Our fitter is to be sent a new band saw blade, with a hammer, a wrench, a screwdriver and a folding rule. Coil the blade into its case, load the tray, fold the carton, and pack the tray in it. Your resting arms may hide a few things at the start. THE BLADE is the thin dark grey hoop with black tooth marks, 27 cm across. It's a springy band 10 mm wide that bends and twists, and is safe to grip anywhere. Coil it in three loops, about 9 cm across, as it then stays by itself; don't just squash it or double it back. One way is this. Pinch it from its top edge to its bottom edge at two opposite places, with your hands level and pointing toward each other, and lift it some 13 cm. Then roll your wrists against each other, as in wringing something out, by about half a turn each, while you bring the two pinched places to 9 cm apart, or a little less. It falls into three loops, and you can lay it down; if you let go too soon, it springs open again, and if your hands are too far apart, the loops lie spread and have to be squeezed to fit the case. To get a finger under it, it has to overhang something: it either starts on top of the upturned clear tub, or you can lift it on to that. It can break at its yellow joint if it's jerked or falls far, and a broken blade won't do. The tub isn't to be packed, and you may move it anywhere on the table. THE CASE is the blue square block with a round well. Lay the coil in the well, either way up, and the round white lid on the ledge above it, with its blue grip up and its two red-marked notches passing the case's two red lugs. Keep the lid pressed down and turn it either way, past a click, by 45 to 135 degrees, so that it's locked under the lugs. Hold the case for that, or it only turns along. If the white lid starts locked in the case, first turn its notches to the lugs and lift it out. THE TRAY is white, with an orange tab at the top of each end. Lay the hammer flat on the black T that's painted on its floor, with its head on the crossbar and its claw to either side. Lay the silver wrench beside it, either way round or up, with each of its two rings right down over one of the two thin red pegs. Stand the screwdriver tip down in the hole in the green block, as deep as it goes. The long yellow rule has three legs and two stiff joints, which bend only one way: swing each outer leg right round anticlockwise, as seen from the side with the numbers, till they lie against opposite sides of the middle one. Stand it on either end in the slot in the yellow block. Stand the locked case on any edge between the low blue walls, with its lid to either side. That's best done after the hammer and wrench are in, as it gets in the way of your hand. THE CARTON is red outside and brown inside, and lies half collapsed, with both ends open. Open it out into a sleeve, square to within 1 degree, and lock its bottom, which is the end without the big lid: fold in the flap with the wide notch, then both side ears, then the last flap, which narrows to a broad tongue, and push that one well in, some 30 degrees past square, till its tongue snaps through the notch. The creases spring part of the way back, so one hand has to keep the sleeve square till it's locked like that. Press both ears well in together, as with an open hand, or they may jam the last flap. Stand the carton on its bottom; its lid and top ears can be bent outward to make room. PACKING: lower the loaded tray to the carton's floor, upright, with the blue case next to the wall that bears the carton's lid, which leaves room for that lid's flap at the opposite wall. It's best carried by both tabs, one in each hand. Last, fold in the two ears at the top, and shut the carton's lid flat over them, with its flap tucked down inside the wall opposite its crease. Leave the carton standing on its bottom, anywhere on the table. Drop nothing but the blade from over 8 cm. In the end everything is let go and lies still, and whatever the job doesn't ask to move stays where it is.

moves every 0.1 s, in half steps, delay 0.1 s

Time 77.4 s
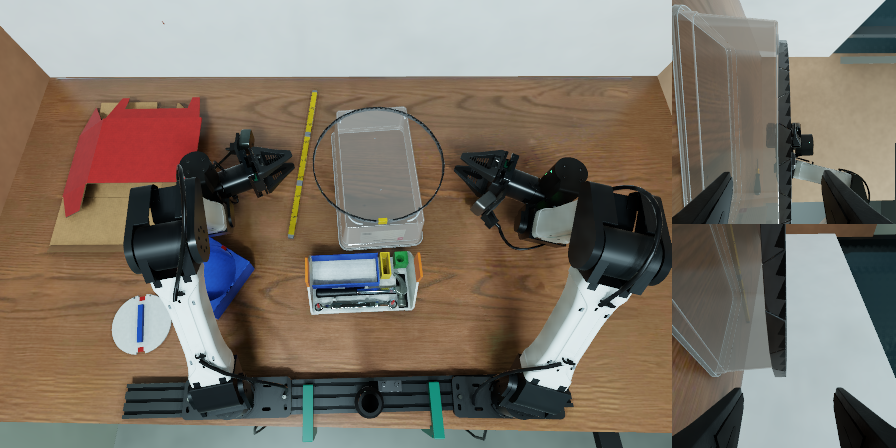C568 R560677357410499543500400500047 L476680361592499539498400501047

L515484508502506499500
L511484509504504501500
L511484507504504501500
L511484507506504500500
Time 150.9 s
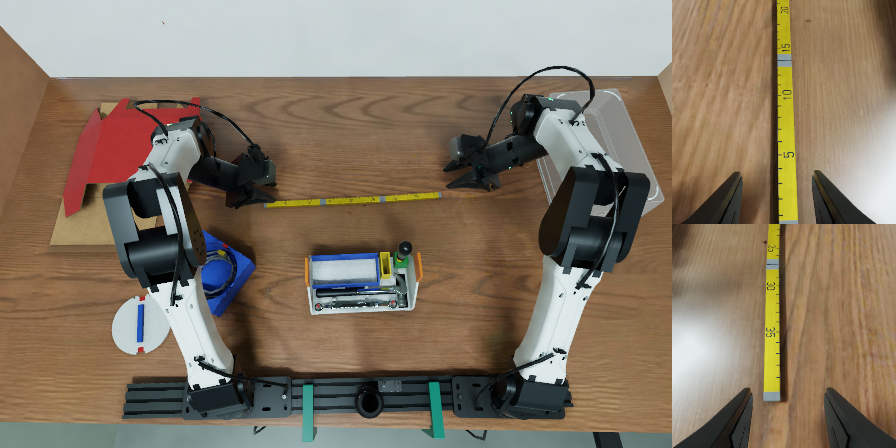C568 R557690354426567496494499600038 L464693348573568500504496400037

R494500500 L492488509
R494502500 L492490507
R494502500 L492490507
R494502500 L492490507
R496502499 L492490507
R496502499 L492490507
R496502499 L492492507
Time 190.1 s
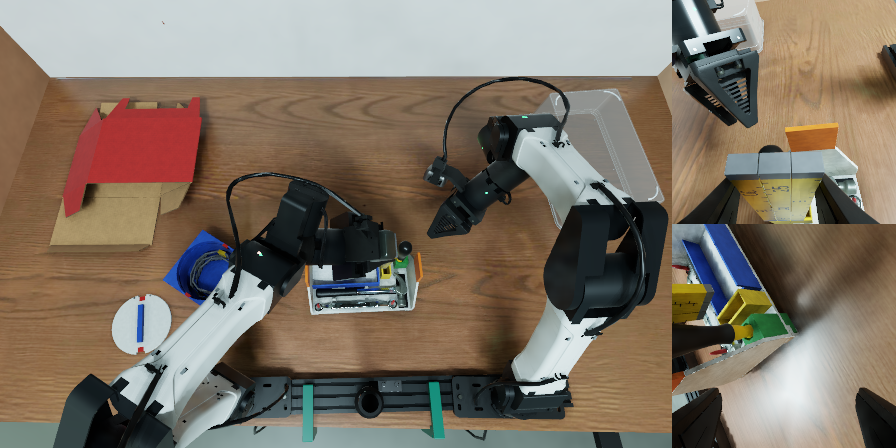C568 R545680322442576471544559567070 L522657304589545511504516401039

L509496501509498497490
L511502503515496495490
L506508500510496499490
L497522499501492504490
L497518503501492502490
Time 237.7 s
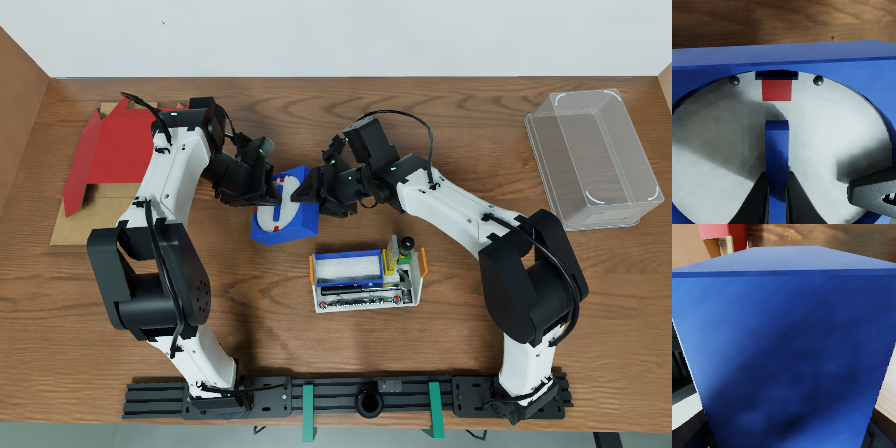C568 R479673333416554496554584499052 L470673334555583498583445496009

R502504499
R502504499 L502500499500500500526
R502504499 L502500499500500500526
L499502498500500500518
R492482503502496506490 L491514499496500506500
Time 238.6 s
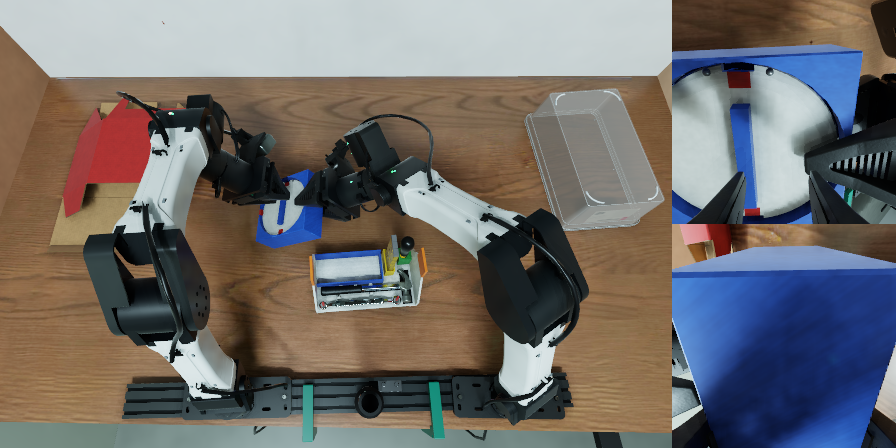C568 R481676332418558497558582496052 L472669334560580500580440495033

R490480501501494508490 L446476501499506511500
R490480501501494508490 L435482501501508508500
R506468506517486494490 L436500490501516504512
R520454510534476482490 L440514484502524499512
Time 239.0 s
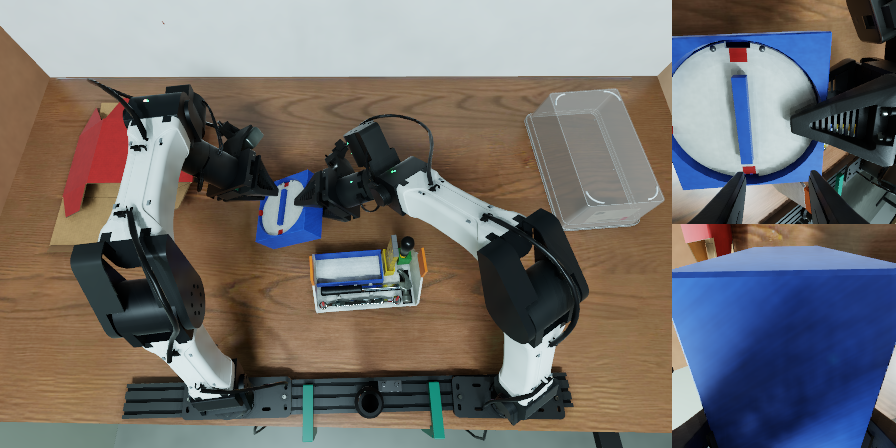C568 R482676331419559495559581496052 L467661332561579499579439495036

R529436524555466475490 L451532478501528497511
R532422538572460476490 L457546478503530495506
R538424538576454475490 L468558475502528493505
R543426534573452472490 L477568468497528492500
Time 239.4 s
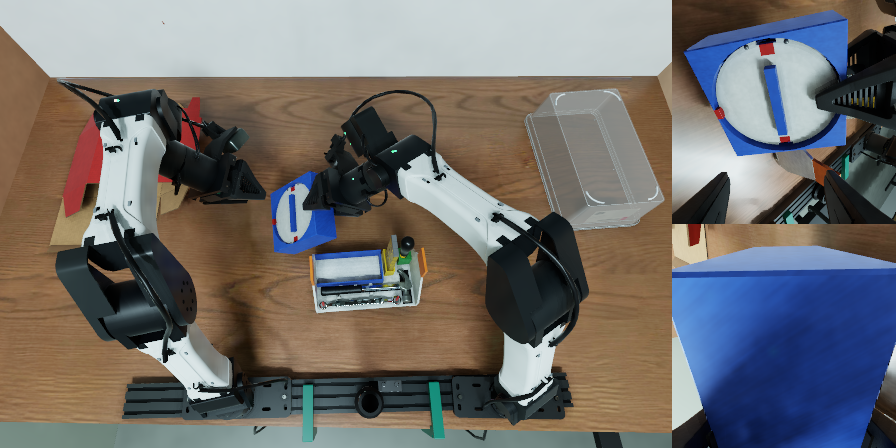C568 R487673330432573492571569517052 L462658329565576497575435484050

R546426531570448470490 L485576461494526494500
R545424529568446469490 L489576460494524494500
R544432523565442468490 L489576461496522493506
R540438518562440465490 L489574461496522493506
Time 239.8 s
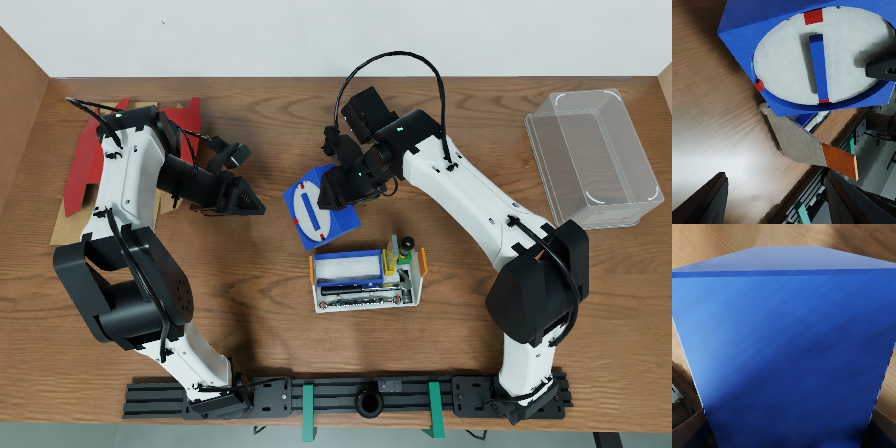C568 R495666330448586496573546551052 L462664323570571491567431475053

R535448511558438464490 L492570465496520495505
R527454504553438463490 L498570467496520495500
R518462496546436462490 L503570470496518495500
R515466493544438460490 L508570472496518495500
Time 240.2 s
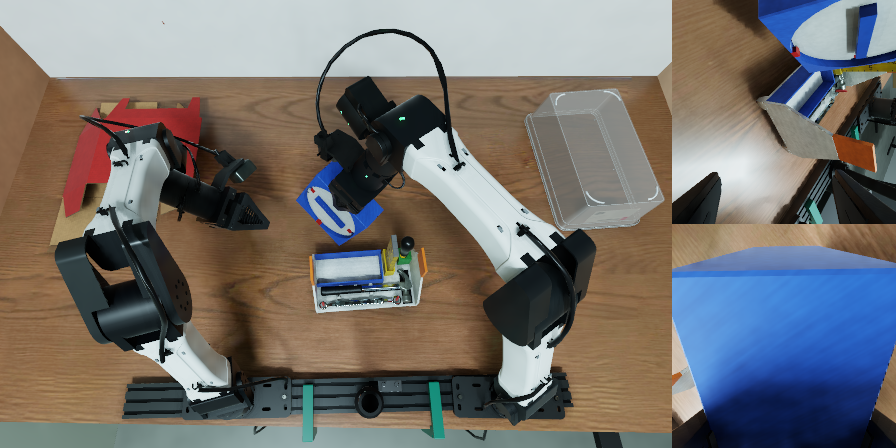C568 R502661329467594503559519578052 L463669319573567488561428468059

R508474493542436461490 L515572476494516496500
R508484491537438458490 L522572478492516496500
R507484489534438455490 L529574480489516497500
R505484490534438455490 L535576480489514497500
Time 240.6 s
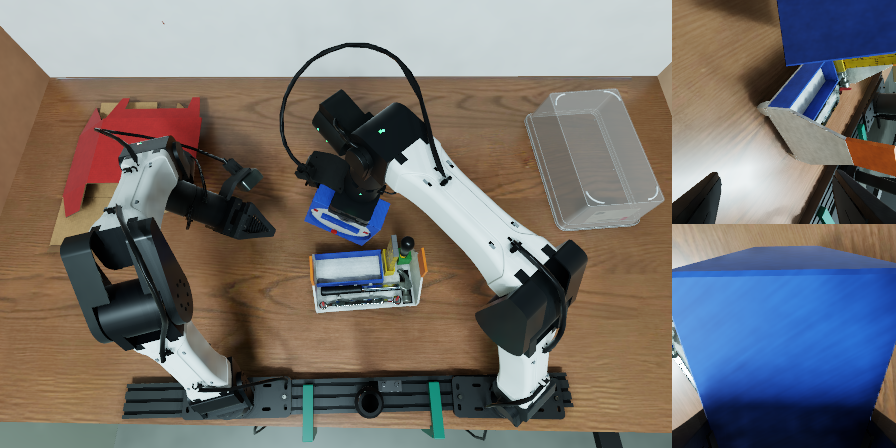C568 R504659324485599509531496595052 L466674319576564489556427462059

R504494492530444458490 L534578480487514498500
R505502490527450461490 L533574479484512497500
R510516486520468472490 L520564479483510499500
R515528482515482480490 L510554478484508503500
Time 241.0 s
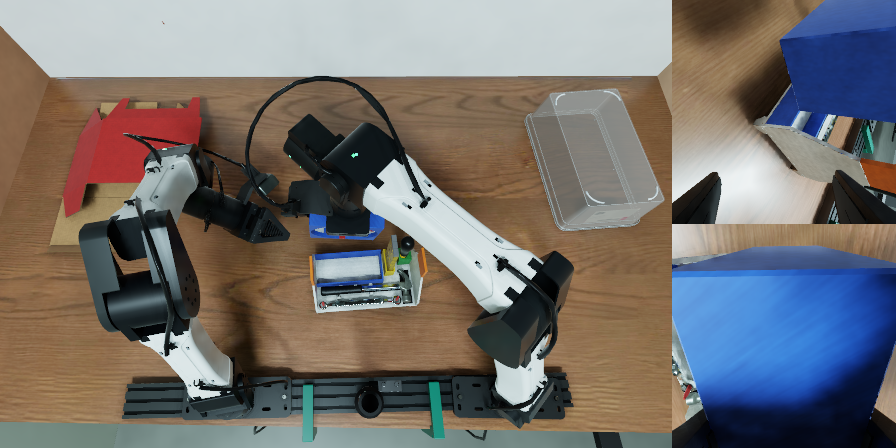C568 R502660320499598518501482598052 L472680319578561486551425458059

R513510489512492492490 L499546479485506505500
R511482496512498498490 L498546480485506507500
R508470504511500503490 L497546478484506508500
R506470504511500503490 L497546478484506508500
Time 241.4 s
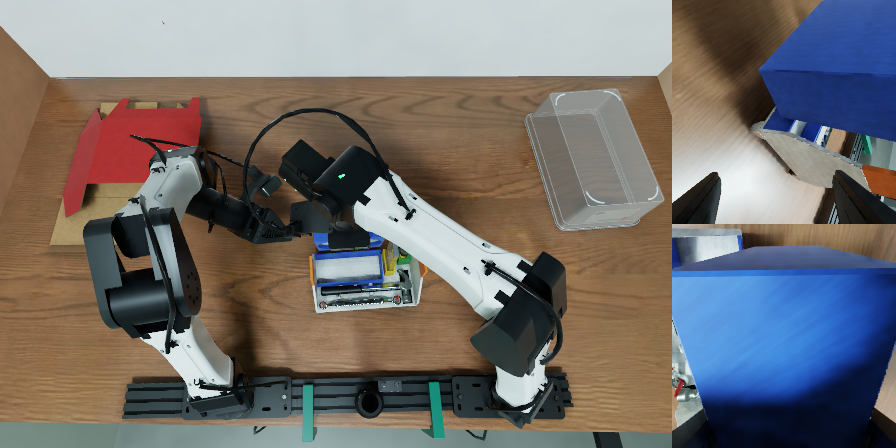C568 R504666317505598519494481598052 L473680319579560486550425458059

R504476505509500501490 L497546478484506508500
R503478503509500501490 L497546478484506508500
R503476503509500501490 L497546478484506508500
R503476503509500501490 L497546478484506508500
R503476503509500501490 L494540481486506509500
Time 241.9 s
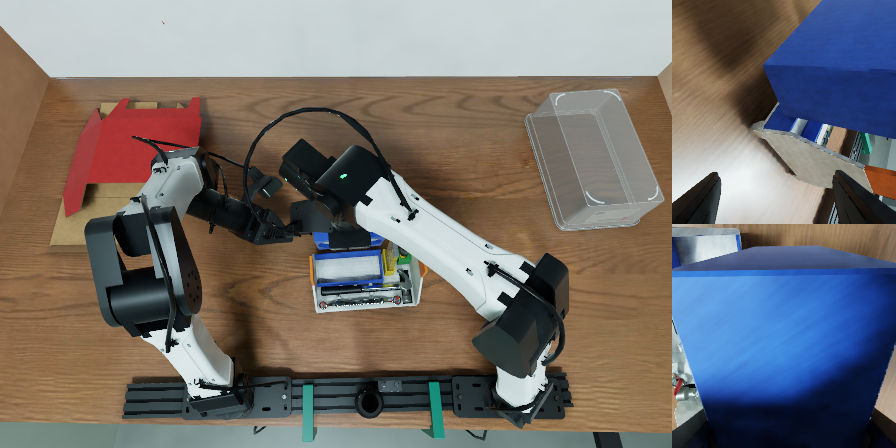C568 R504665317505598520494480598052 L474682318579560485550424459059

R503478503509500501490 L493526485492504507500
R503476503509500501490 L494514494497504505500
R503478503507500502490 L494510496
R503480503507500502490 L495508497
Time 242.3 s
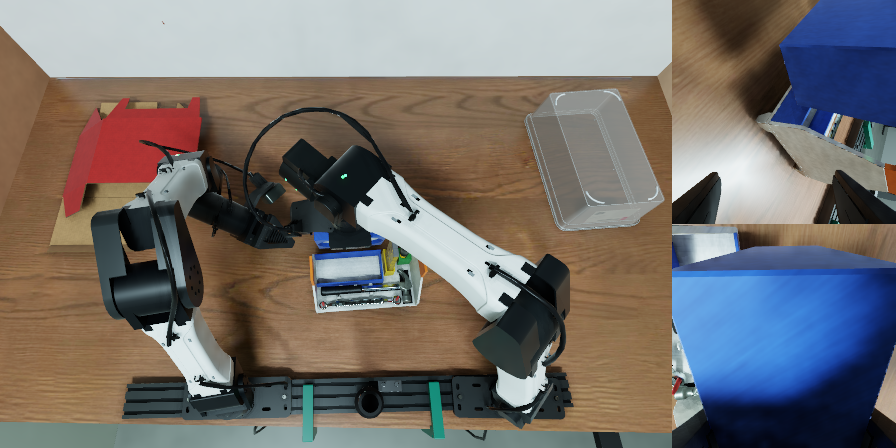C568 R504665318505598521494479598052 L473685317578560481550423461059

R501480502507500502490 L495508497
R503482501507500502490 L495508497
R503482501507500502490 L495508497
R503482501507500502490 L495508497
R503482501507500502490 L495508497
R501484502505500503490 L495508497
R501488502 L497506497
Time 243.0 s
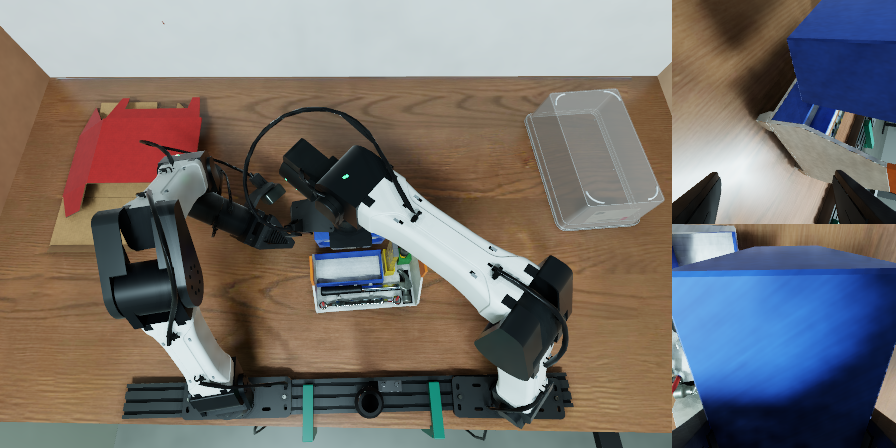C568 R504664318505597522494478597052 L473685317577561481551423461059

R501492502
R501492502
R501492502
R501492502
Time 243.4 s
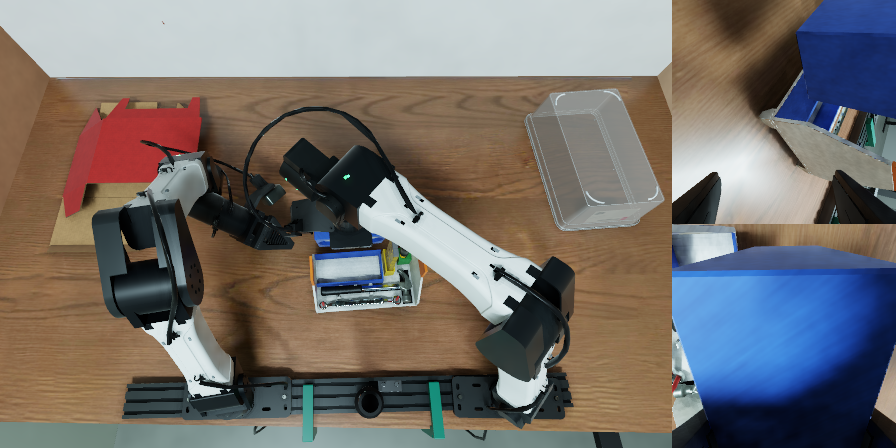C568 R504663318505597522494478597052 L473686316577561480551423461059

R501492502
R501492502
R501492502
R497482492500498500490
R495470485496496501490
R492466475491496503490
R484466472489496506490
R484482463485498507490
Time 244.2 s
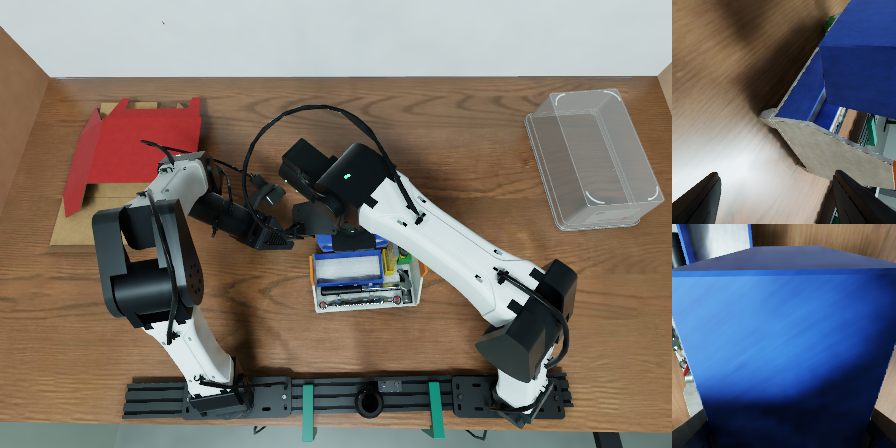C568 R506660315507598520492481598052 L473686316576561480551424461059

R486494456483500506490
R487498468485500505490
R488502470485502505490
R489506474482504504490
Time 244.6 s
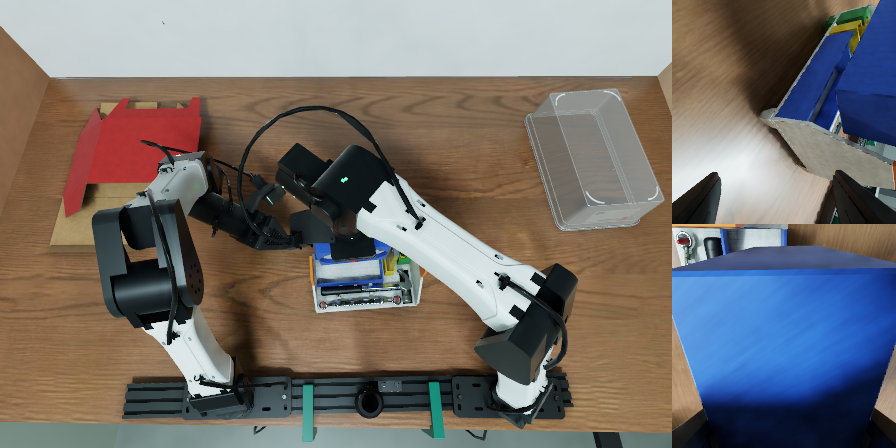C568 R505659309506599513490488599052 L473686316576561480551424461059

R489506478484504503490
R489512485487504504490
R485516492491502505490
R487520494492502503490
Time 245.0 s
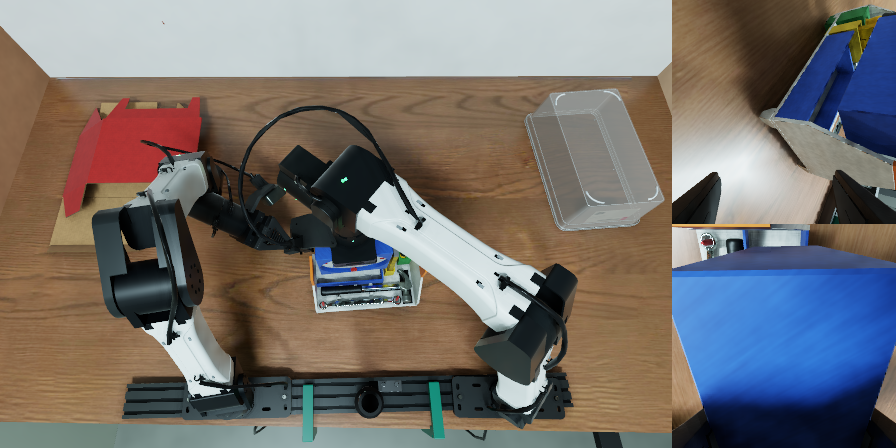C568 R505660306506600507490493599052 L473686316576561480551424461059

R489526493492502501490
R493532492491502499490
R495532491491502499490
R496526493491502499490
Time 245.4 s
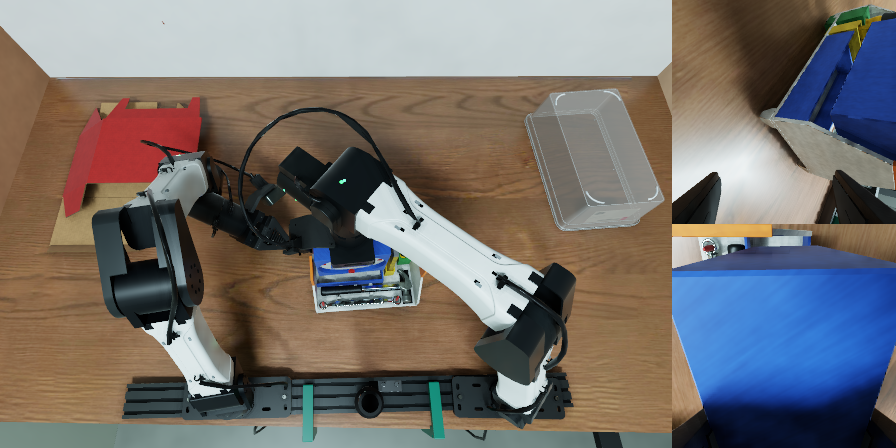C568 R504661306505600506490494599052 L473686316576561480551424461059

R496520493491502499490
R494516494494502500490
R494516496494502500490
R494516496494502500490
R496516495494502500490
R496516495494502500490
R496516495494502500490
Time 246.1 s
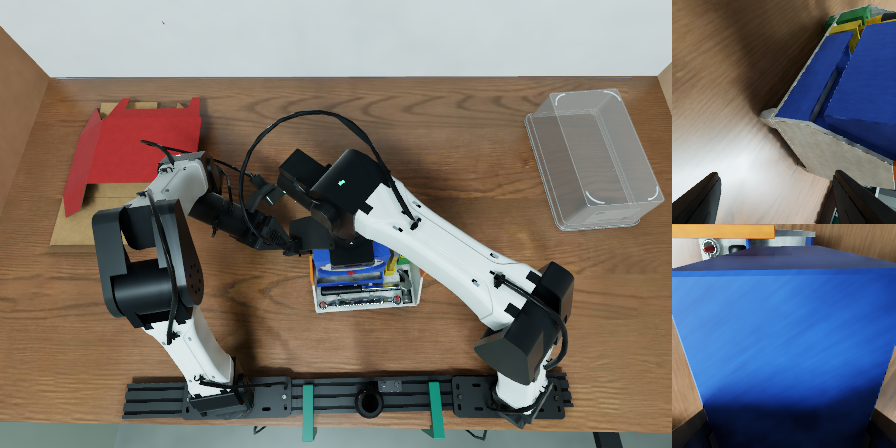C568 R504662306505600506490495599052 L473686316576561480551424461059

R494514496494502500490
R494512496494502500490
R494512496494502500490
R494512496494502500490
R494512496494502500490
R494512496494502500490
R497512497494502500490
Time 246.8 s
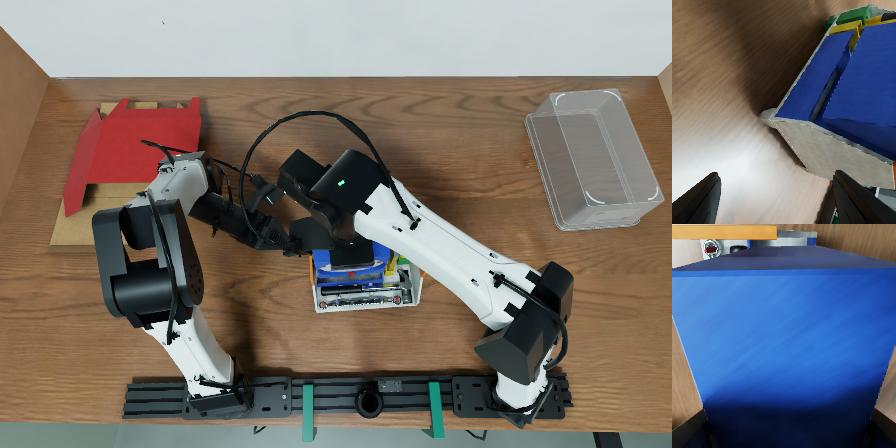C568 R504663306505600505490495599052 L473686316576561480551424461059

R497512497
R497510499
R500508500
R500508500
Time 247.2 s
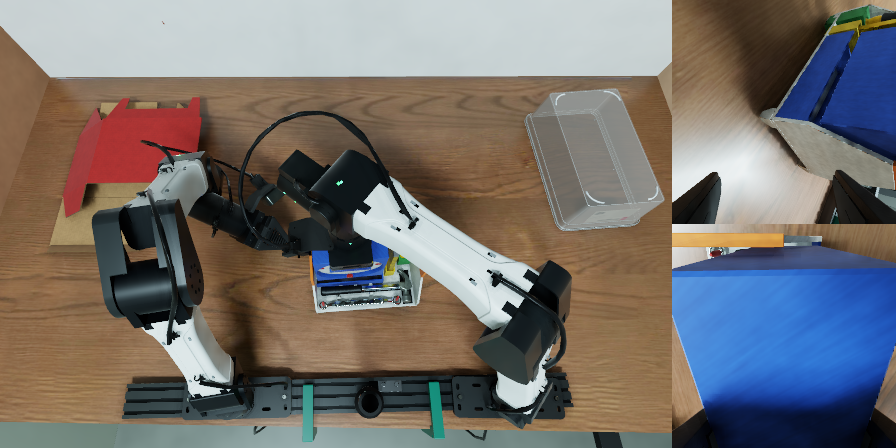C568 R504663305504600503490497599052 L473686316576561480551424461059

R501508502
R501508502
R501508502
R501508502
R501508502
R500506500
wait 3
R500506500499504498490
R500512500497504499490
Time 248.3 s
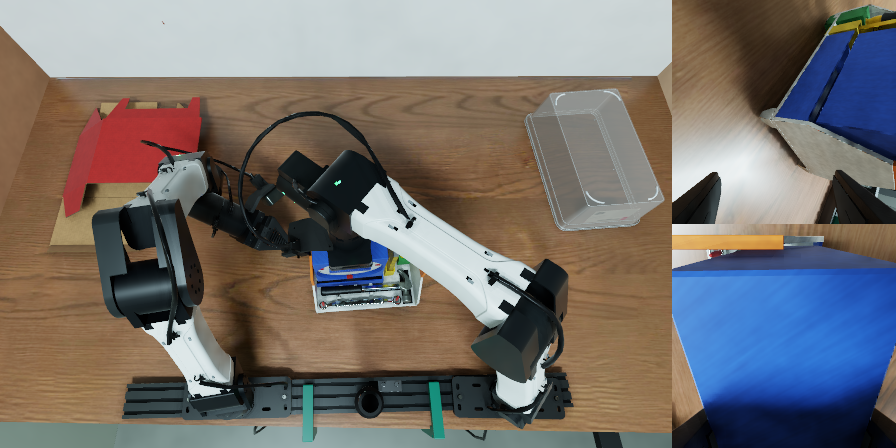C568 R504664305505600503491498600052 L473686316576561480551424461059

R500516500
R500518500
R500514500
R502510499
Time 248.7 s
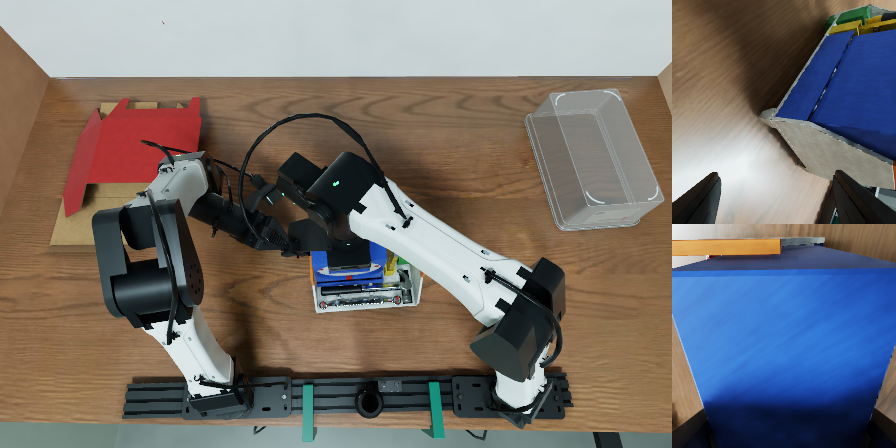C568 R503666305505600502492498600052 L473686316576561480551424461059

R502506499
R502506499
R502506499
R501506497
R499506498
R500504500
R500504500
R500504500
R500504500
R500504500
R500504500
R500504500
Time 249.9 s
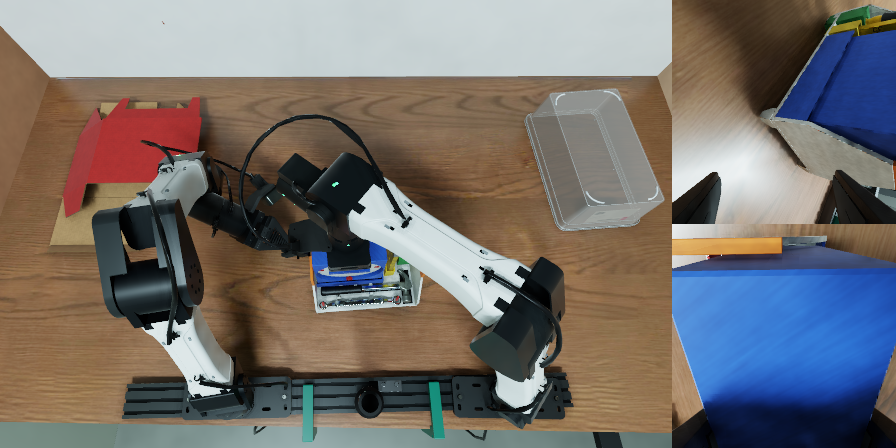C568 R503666305505600502492499600052 L473686316576561480551424461059

hold
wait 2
R499502503497500499490
R498502507
R495502510497502499490
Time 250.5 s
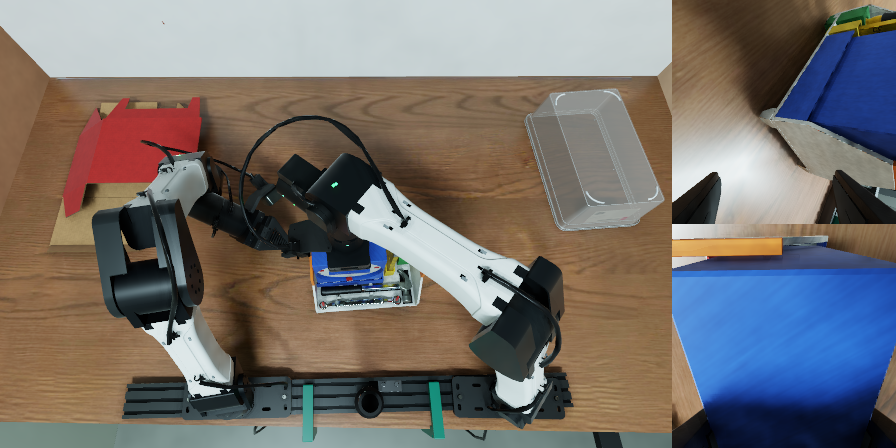C568 R503667305506600501492499600052 L473686316576561480551424461059

R492494513
R494492513
R495486510
R495486510
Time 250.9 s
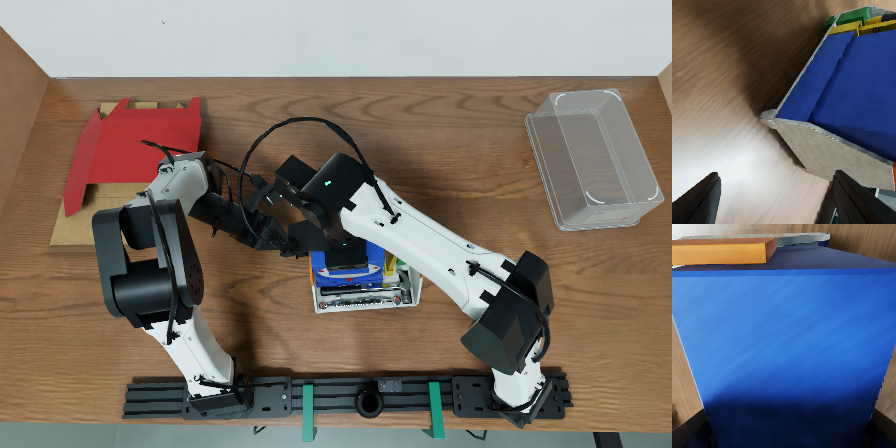C568 R503669306508600499493501600052 L473686316576561480551424461059

R495490510
R494494508
R498498507
R497502505
R499508503
R500508500
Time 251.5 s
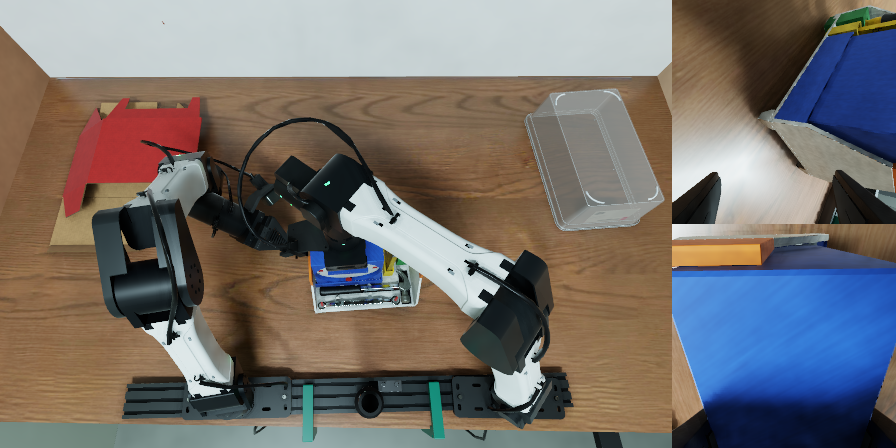C568 R503670306507600500493501600052 L473686316576561480551424461059

R502508499
R502504499
R501502497
R501504497
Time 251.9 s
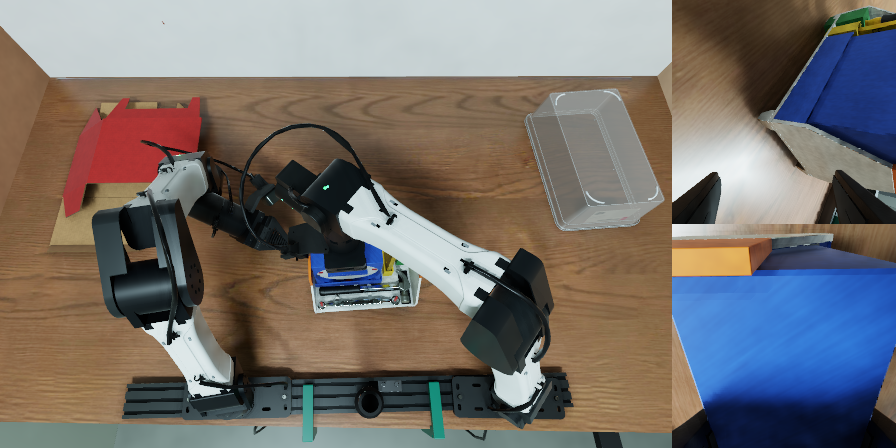C568 R503673306507600499493501600052 L473686316576561480551424461059

R501508497
R501508497
R502506499
R502506499
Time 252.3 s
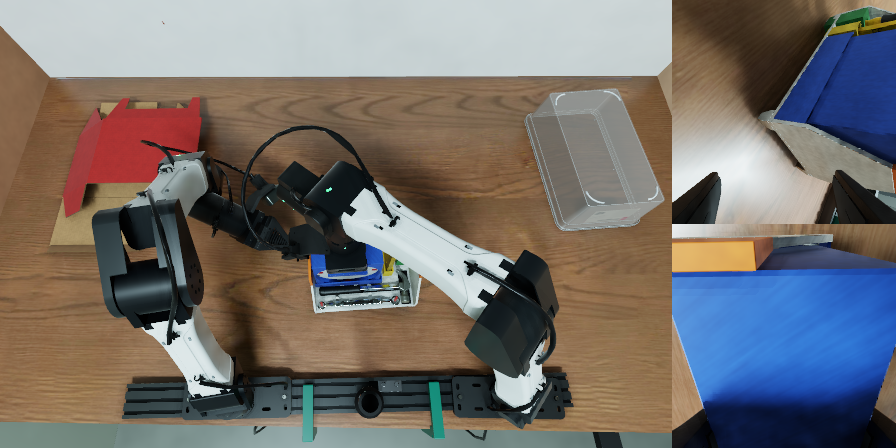C568 R503673306506600500493500600052 L473686316576561480551424461059

R501506497
R501506497
R501506497
R502506499
R502506499
R501506497
R501506497
R502506499499500498521 L475484506500500500495
R502506499499500498521 L452470514500500500495
R502482499500500500517 L426474531518500509486
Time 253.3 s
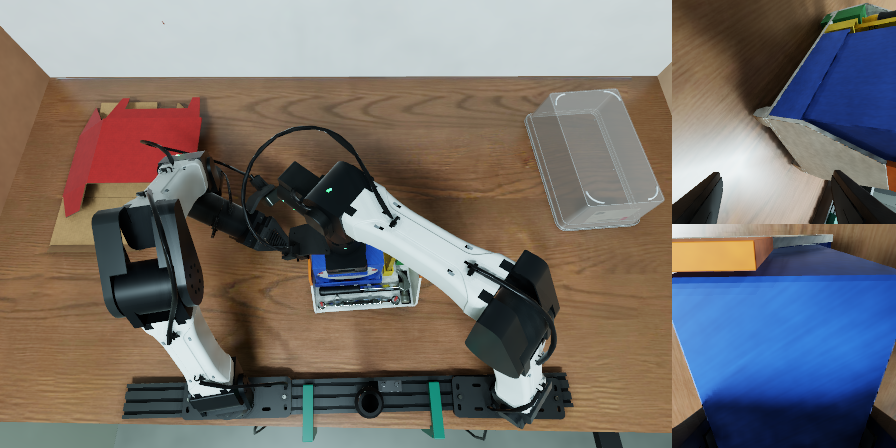C568 R503673306506600500493500600063 L472684315577560478550422463056

R502458499 L409490545535500516489
R499430511513500502500 L411514542551502527482
R492408528530500507500 L414528545567502537487
R507428540524502509482 L417524536571502542488
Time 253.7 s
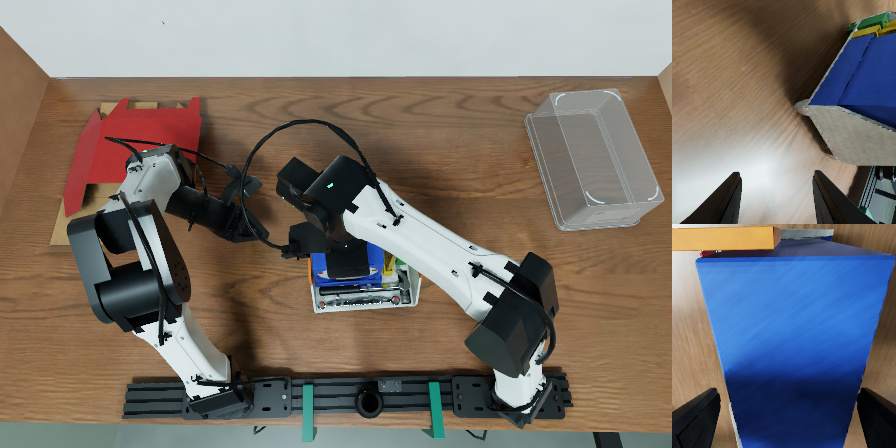C568 R503669306507600501493500600072 L460686323572569493558435450035

R521442546514502510482 L420516525567500543494
R533456548503502514471 L416512526564498546500
R543464560496502518479 L415508522562494547500
R549472564494502519470 L411498519559492550500
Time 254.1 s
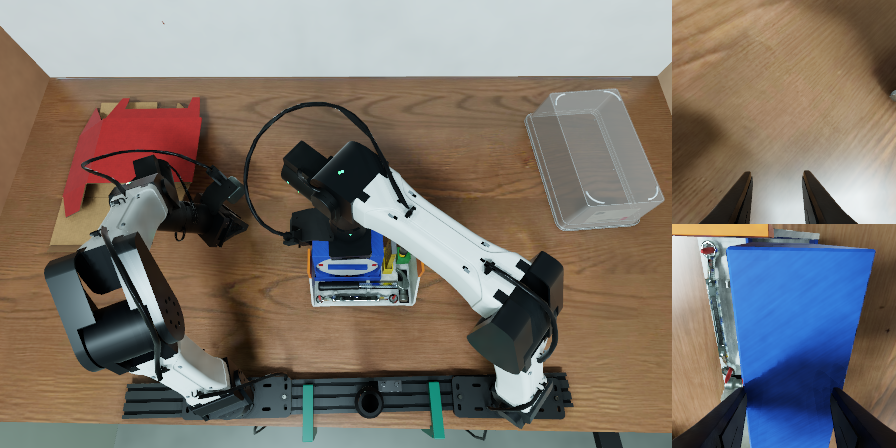C568 R505665311503600502496498600039 L447690330554580526569476432027

R542476558490498522479 L412492514557490551500
R533482548487496525477 L412484508556486553500
R532488546485494526486 L415480503556484553500
R552498561480496536500 L417472492552480554500
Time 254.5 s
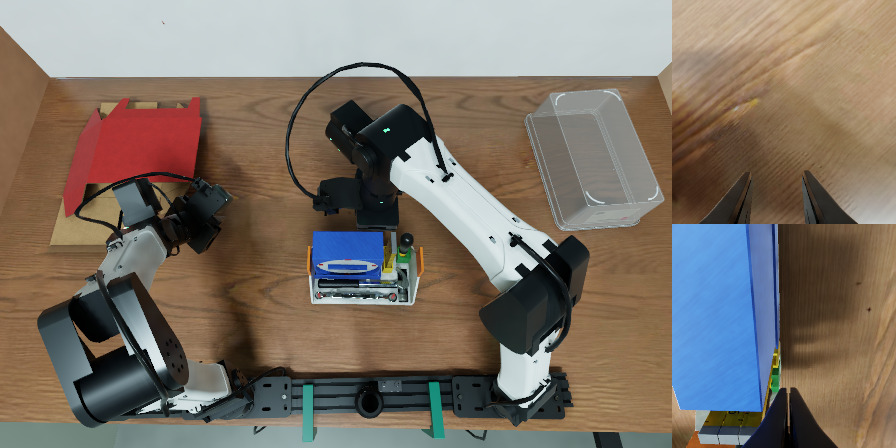C568 R514664320494600496501504600001 L434689335529575559573523436027

R569506574479498545500 L420466482549478553500
R586508583483502556500 L424460473549476553500
R590508582491500562500 L425456466549474553500
R590510574501500565500 L440482471535478543500
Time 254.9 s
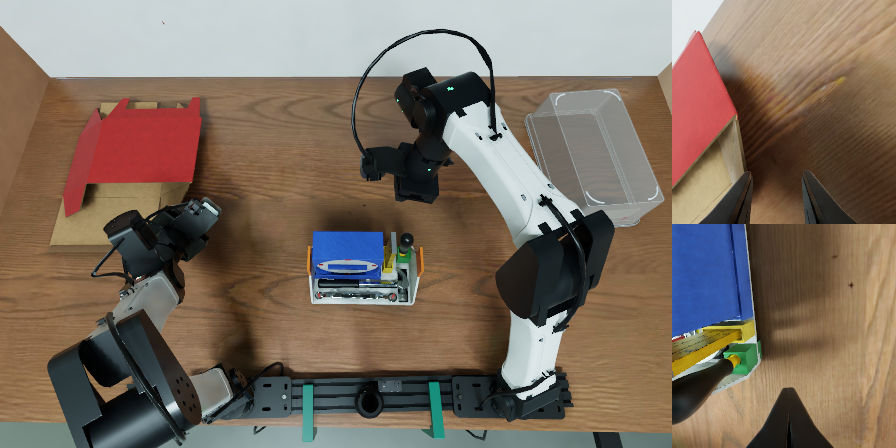C568 R529667333474595486506516598000 L422682334501553585566563459027

R592516567506500568500 L452508482523480530500
R597522556511502566500 L466542499508486516500
R602524553519506563500 L474568504496488506500
R606522545526508559500 L480554502492492501500
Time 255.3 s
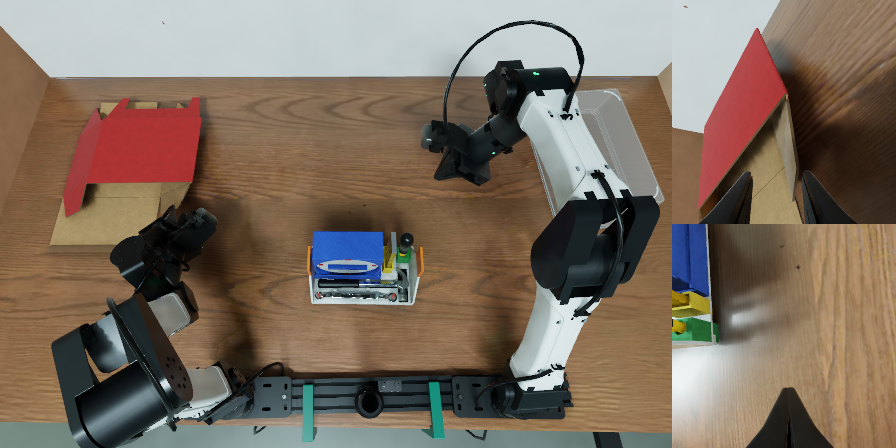C568 R549671346445583492510516598000 L416682333488537592556579476027

R608520540532512557500 L485528499494494502500
R594516534532510551500 L487502500499494503500
R576510527529508543500 L487498500501494504500
R537500517521502531500 L489498499
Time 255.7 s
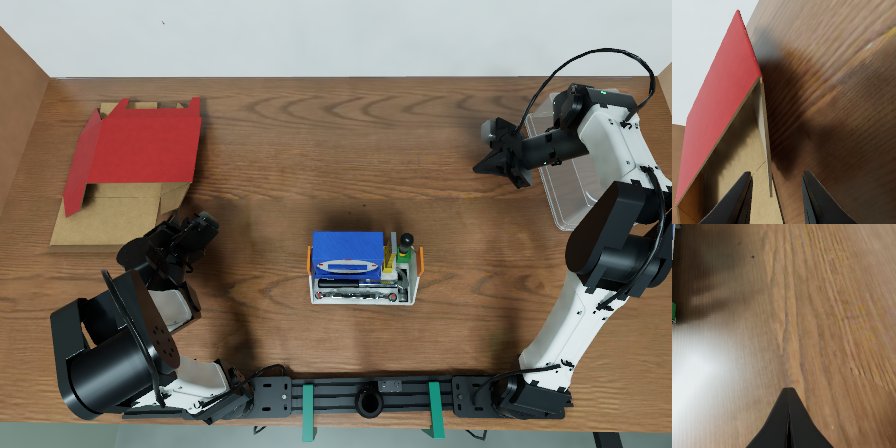C568 R569676352426567509518507598000 L416687333487539591556578474027

R509494510515498518500 L489500499
R496490508512498511500 L491504499
R496490506509498508500 L491504499
R497492503504498505500 L491504497
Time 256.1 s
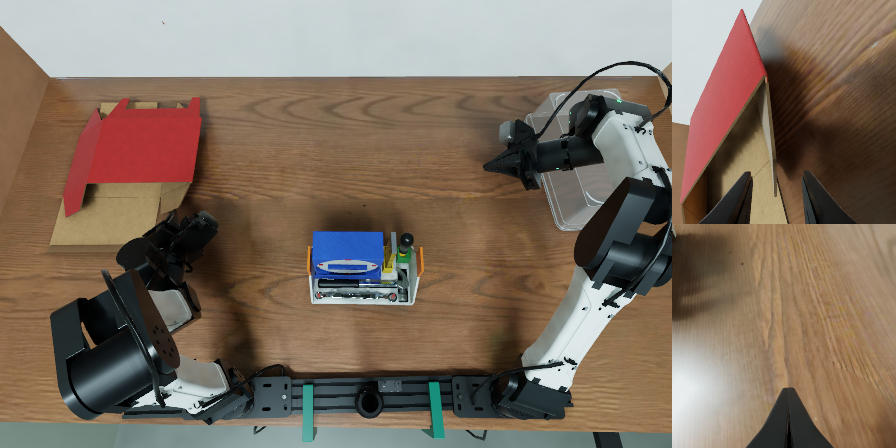C568 R573677354421560514519502598000 L415687333486538591556579475027

R496494501 L489504497
R499494503 L491504497
R499496503 L491502499
R499494503 L491502499
R499494503 L491502499
R499494503 L491502499
R499494503 L491502499
R499496503 L491502499
R499496503 L491502499
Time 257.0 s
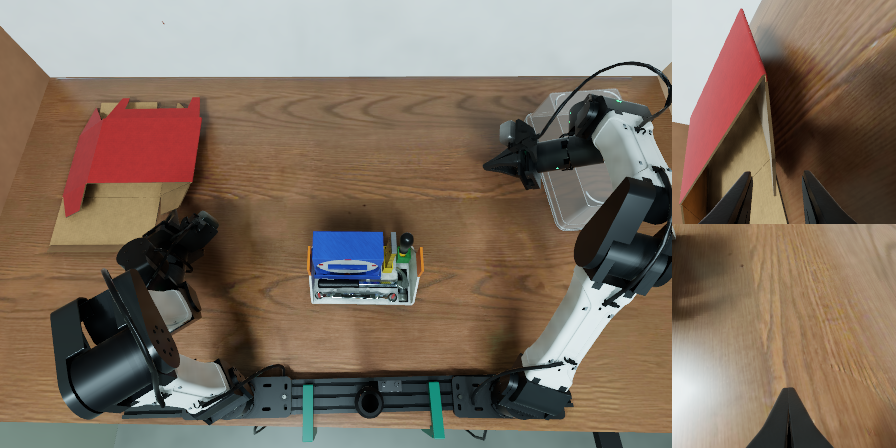C568 R573676354420559514518501598000 L415687333486539591556579475027

R499496504 L491502499
R499494504 L491502499
R501494504 L493502498
R501494504 L494502500
R501494504 L494502500
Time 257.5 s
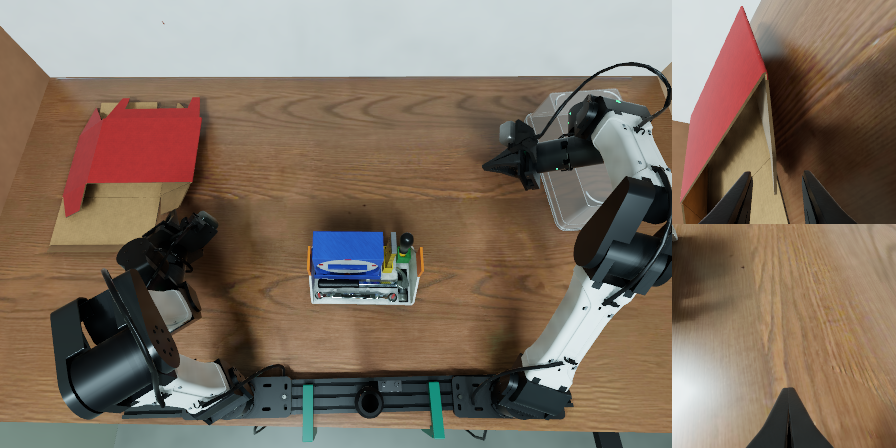C568 R572677354420558514518502598000 L415687333485539591556579475027

R501494504 L494502500
R501494504 L496502499
R499494504 L496502499
R499494504 L496500499
R501496504 L496500499
R501496504 L496500499
R501496504 L496500499
R501496504 L496500499
R501496504 L492506521502496499500
R501496504 L489512542504492499500
R501496504 L484516560504490499494
R501496504 L481508570508488499494
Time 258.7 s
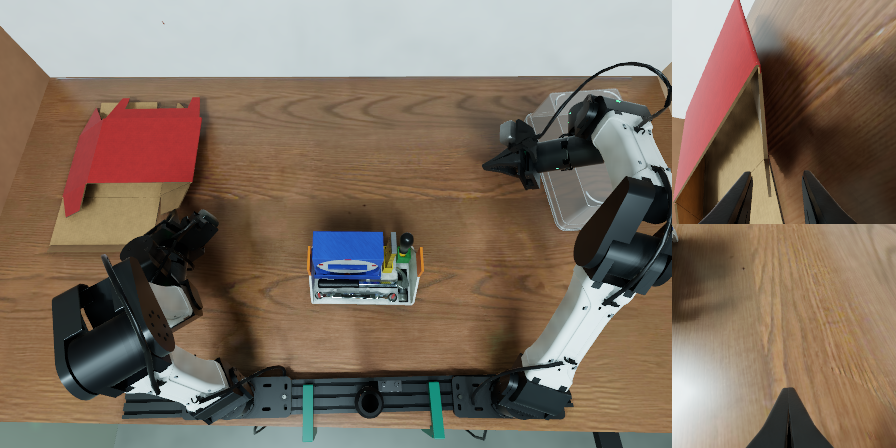C568 R572676354420558514518501598000 L414690336483539590556579476025

R499498503 L479506570508486499494
L480508566506484498500
L482506561504484499495
L482502554506486498500
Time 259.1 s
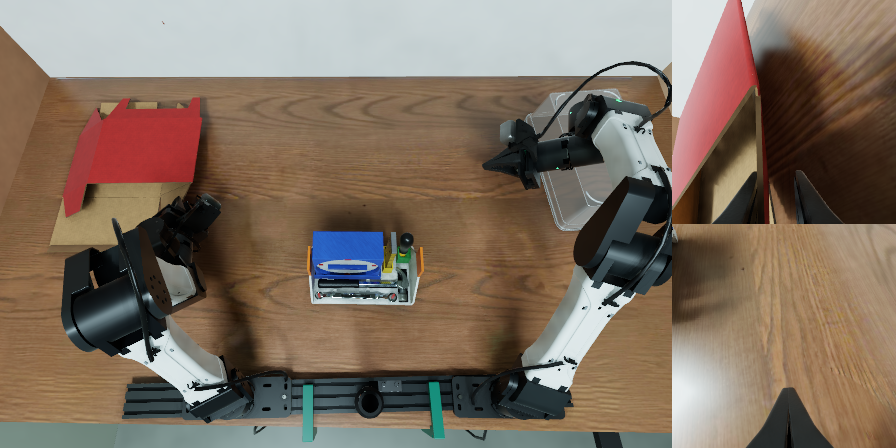C568 R572676354420558514518501598000 L412694346478538590557580480018

L485500543504488499500
L487500536504490499500
L488498533504490499500
L492500532504492499500
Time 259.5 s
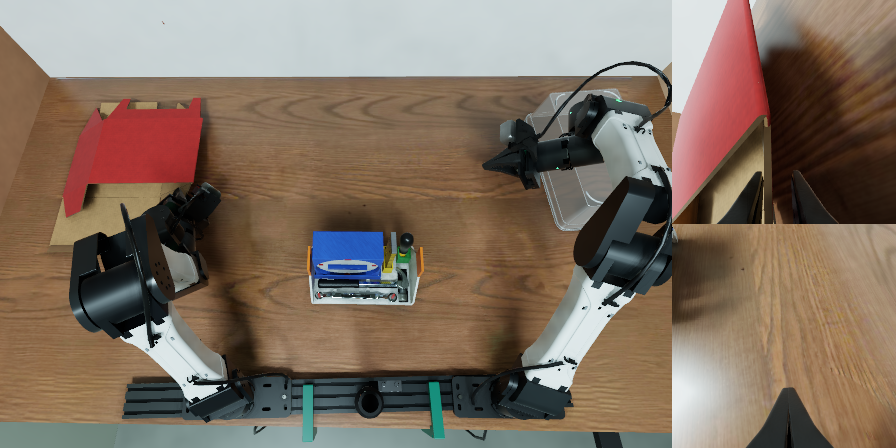C568 R572676354420558514518501598000 L410695351474537589557581483016

L494498525504494499500
L495498523501494497500
L496498525501494497500
L495498529504494499500
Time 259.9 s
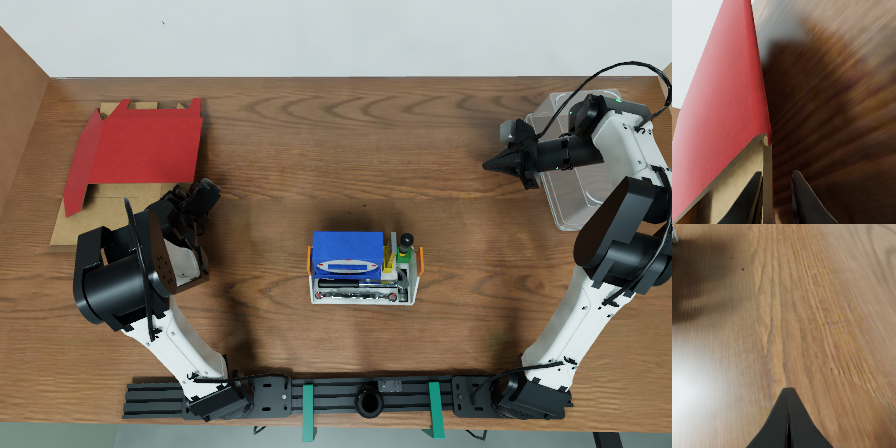C568 R572676354420558514518501598000 L409696354471537588557581484016

L495500529504494499500
L495500523503496497500
L497494518
L499492515
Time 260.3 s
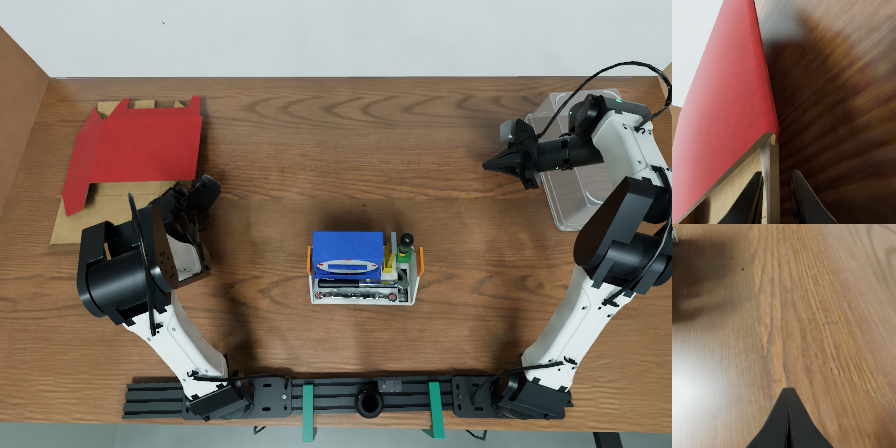C568 R572676354420558514518501598000 L408697356469538587557581485016

L499492515
L499492515
L499492515
L501492515
L501492515
L501494510
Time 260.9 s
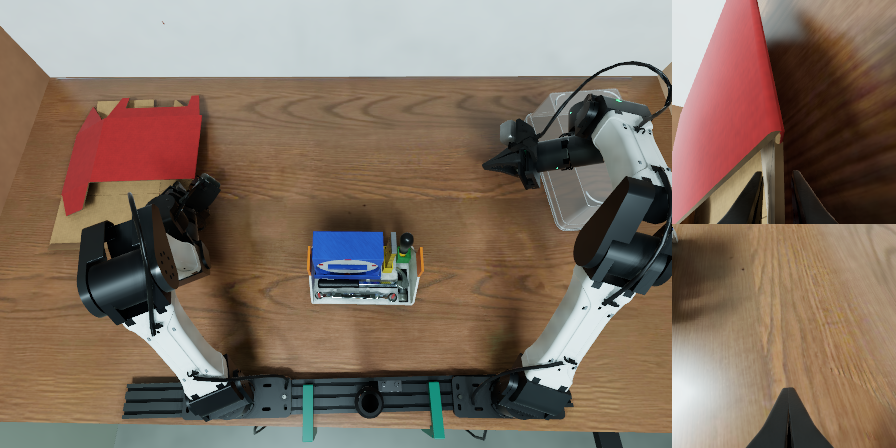C568 R572676354420558514518501598000 L408696356469537587557581486015

L501496508
L501496508
L501496508
L501496508
L501498508
L502500506
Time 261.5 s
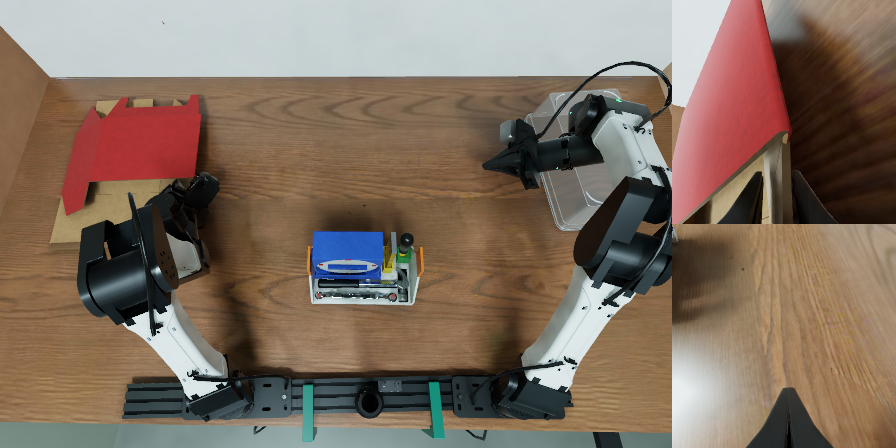C568 R572676354420558514518501598000 L408696357469537588558580487015

hold
hold
hold
L501500502500500500484
L500500500500500500484
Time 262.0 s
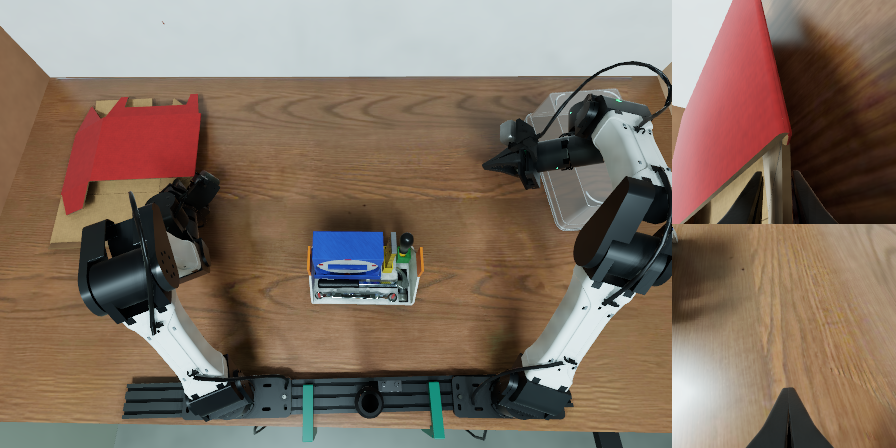C568 R572676354420558514518501598000 L408696358469536588558581487010

hold
L506510494
L506510494
L506510494
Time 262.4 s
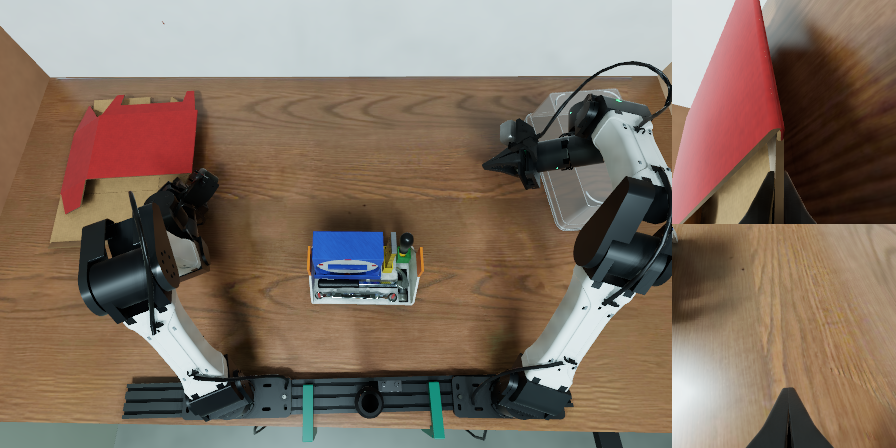C568 R572676354420558514518501598000 L407695358468535588557581489003

L497504492499496477498
L491498492502490455498
L484490490506486437498
L480492485510484427498
L473498482508484422498
